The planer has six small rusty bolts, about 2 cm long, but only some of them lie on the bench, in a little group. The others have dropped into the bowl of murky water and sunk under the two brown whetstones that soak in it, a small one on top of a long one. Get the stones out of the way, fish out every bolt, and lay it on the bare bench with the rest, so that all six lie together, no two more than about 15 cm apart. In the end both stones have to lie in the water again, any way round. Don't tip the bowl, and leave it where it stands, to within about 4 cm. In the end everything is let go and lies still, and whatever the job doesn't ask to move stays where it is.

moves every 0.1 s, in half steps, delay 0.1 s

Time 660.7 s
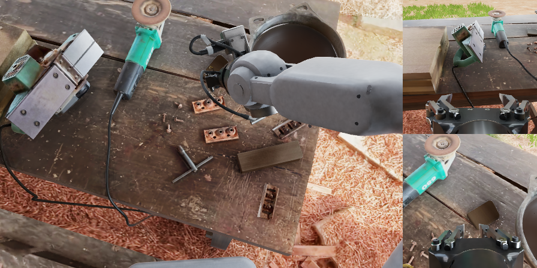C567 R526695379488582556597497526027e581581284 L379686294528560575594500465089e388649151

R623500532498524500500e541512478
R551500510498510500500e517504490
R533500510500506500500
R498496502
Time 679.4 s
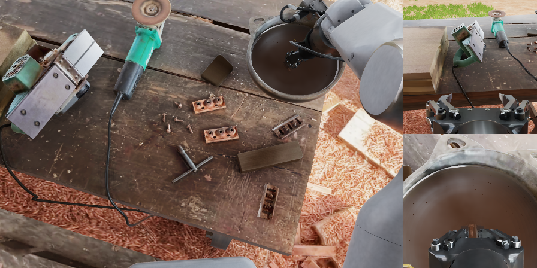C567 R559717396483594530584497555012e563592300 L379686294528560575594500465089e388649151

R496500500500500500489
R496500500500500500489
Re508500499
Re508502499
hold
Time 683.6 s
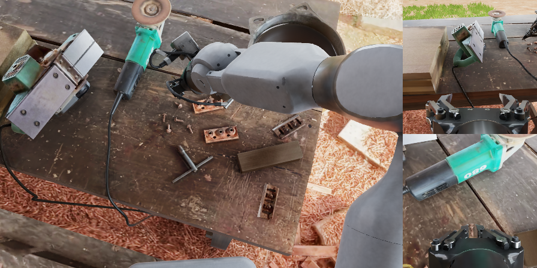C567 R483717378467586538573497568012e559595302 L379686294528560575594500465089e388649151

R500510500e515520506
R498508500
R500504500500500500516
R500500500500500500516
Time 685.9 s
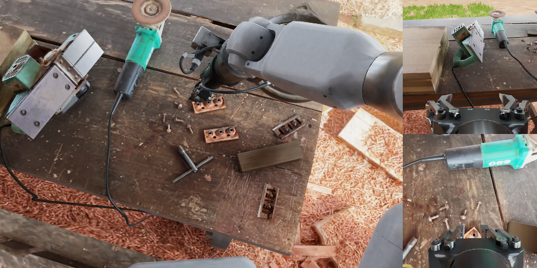C567 R498705364463591518535496594027e570585293 L379686294528560575594500465089e388649151

R546488469493486489500e514484481
R518496486496494496500e505494492
R507500495
R504502498
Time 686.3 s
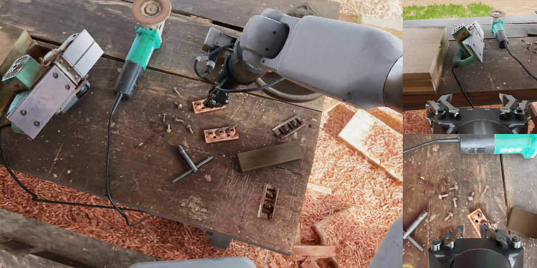C567 R503703361467593513529497596027e572582290 L379686294528560575594500465089e388649151

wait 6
R512506485501494494500e494490495
R543518452504476480500e480466482
R586526411504456462500e462438462
R628526381499444450500e452424446
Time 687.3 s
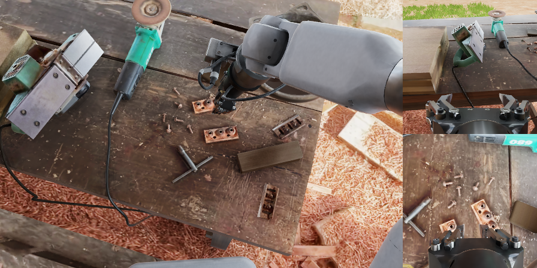C567 R512706353479597511511491599027e569576286 L379686294528560575594500465089e388649151

R651514372496446449500e449422436
R645502385491458457500e454434439
R601496419491474471500e471458457
R542498464495490487500e488484483
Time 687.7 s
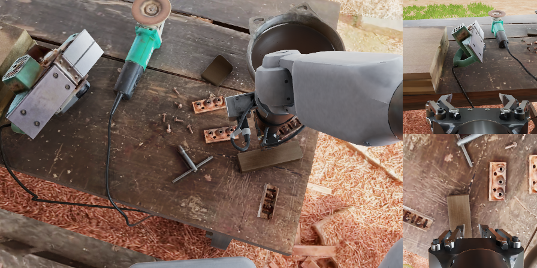C567 R538707332506600504478497598027e561565276 L379686294528560575594500465089e388649151

R507500489
hold
hold
hold
R500508500500500500538
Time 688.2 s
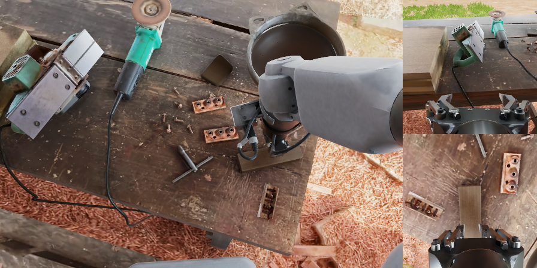C567 R539707330507600504477498597027e561563275 L379686294528560575594500465089e388649151

R500516500500498500538
R502518500500498500528e529518513
R502516500500500500510e537520512
R496516500
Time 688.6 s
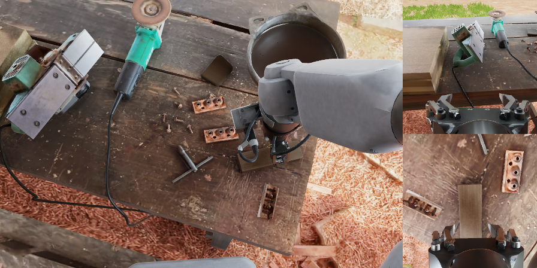C567 R540710330508600504477498597064e562565277 L379686294528560575594500465089e388649151

R496514500
R498510502
R498508502e521512506
R500508502e525514507
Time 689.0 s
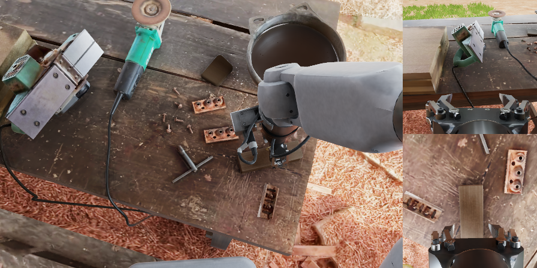C567 R540713330508600504477498597065e565568279 L379686294528560575594500465089e388649151

R498510500
R498510502500498502500
R498510504
R498508504
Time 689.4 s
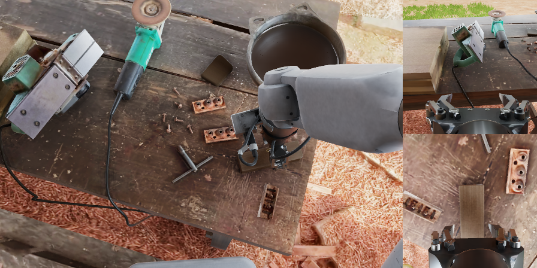C567 R540715330507600503476498597065e567569280 L379686294528560575594500465089e388649151

R500508504
R500508504
R500510502e513512507
R500510502e515512506
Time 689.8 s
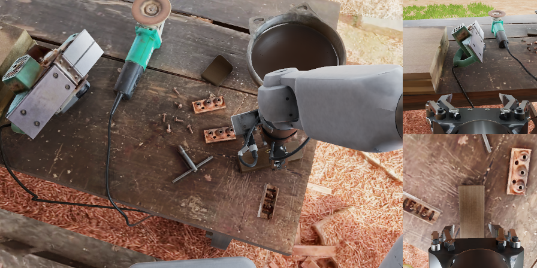C567 R540716330508600504476498597065e568571281 L379686294528560575594500465089e388649151

R498508502
R498502504502500500466
R498500504502500500466
R498500502500500500476
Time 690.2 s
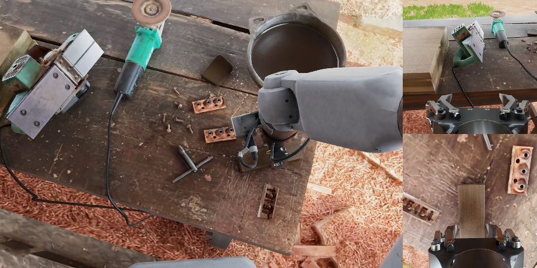C567 R540717330508600504476498597046e569572282 L379686294528560575594500465089e388649151

R496500500500500500487
R496498500500500500487
R498498502500500500487
R498500502
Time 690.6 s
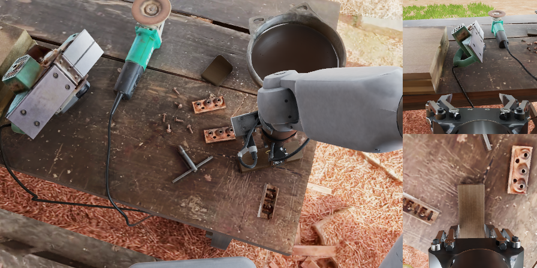C567 R540717330508600504476498597046e568571281 L379686294528560575594500465089e388649151

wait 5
R499484510e497492492
R505444531e485472474
R514392558e473450453
R520358573e465442438
R521358565e466448440
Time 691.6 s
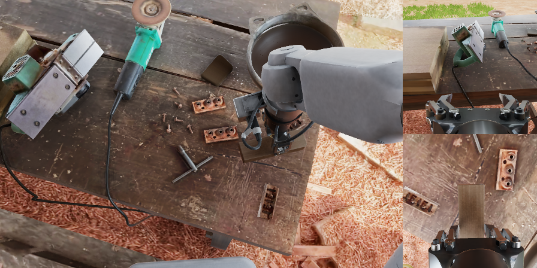C567 R541700337507600502476500597046e565565276 L379686294528560575594500465089e388649151

R517398544e477466457
R512452523e490486481
R505488507
hold
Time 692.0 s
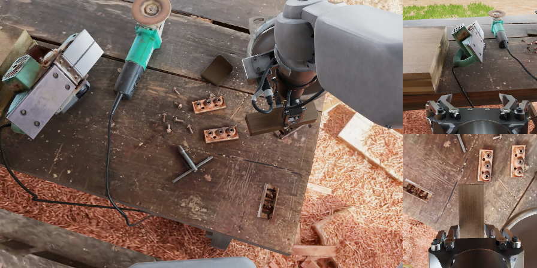C567 R543688343508600504476498597046e561560270 L379686294528560575594500465089e388649151

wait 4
R501498508e502502504
R503498530500498502490e502512518
R503496563e500524536
R508494589e500536552
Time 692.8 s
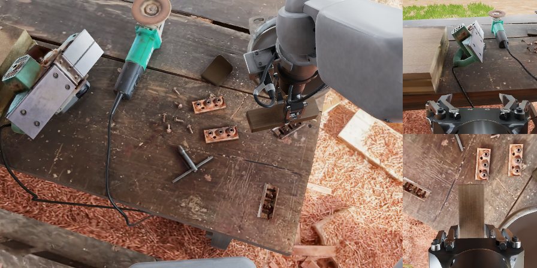C567 R544687348507600503476499597046e561563273 L379686294528560575594500465089e388649151

R512494608504500502490e499546562
R520496615e499554566
R528498614e499562568
R532500608e499564564
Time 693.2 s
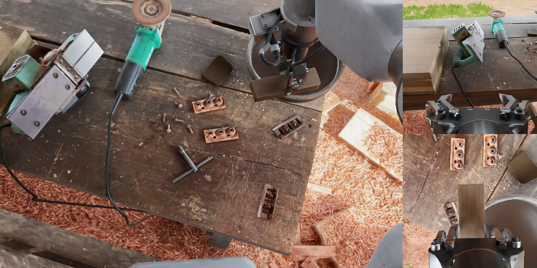C567 R548687369506600503475498597046e560572285 L379686294528560575594500465089e388649151

R538500595e498564558
R538502579502502498490e499558546
R532502558e500546536
R516502536e500530522
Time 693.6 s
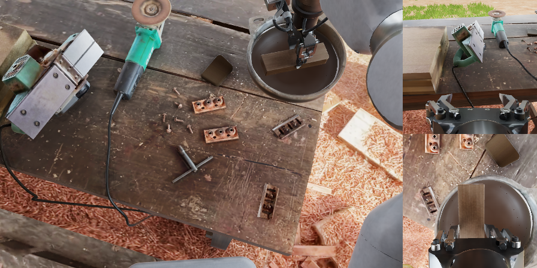C567 R555687384507600504476498597046e560582294 L379686294528560575594500465089e388649151

R506500515e501514510
R502500504
hold
hold
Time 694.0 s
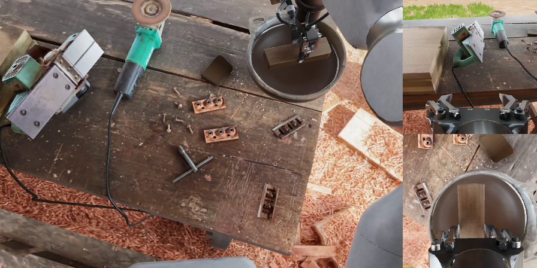C567 R556687386507600504476498597046e560588298 L379686294528560575594500465089e388649151

hold
R502542516e498532522
R510624539e494588552
R512652538e496606558
R507590513e497564532
R499514510
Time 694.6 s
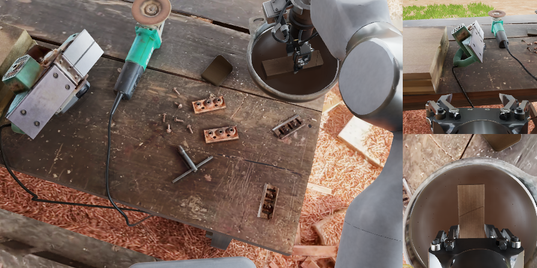C567 R558710390507600503476499597046e560598304 L379686294528560575594500465089e388649151

R499490510
R498498504
hold
hold
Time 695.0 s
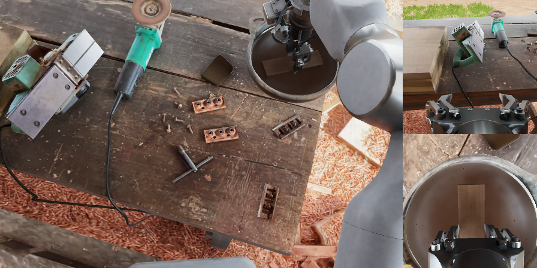C567 R558709392507600504476498597046e560599304 L379686294528560575594500465089e388649151

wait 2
R498504502
R498506500
R498508500
R498510498
R500512498
R500508498
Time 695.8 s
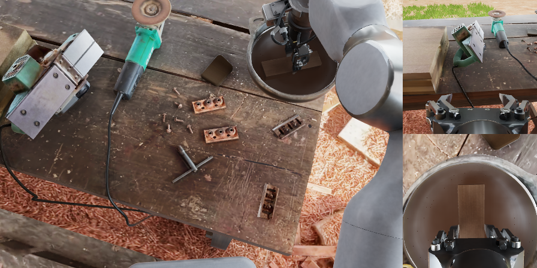C567 R558710392507600505476497597046e560600305 L379686294528560575594500465089e388649151

R500504498498500500537
R500502500498500500537e510508501
R500502500500500500529e510506501
R500506496500502500511
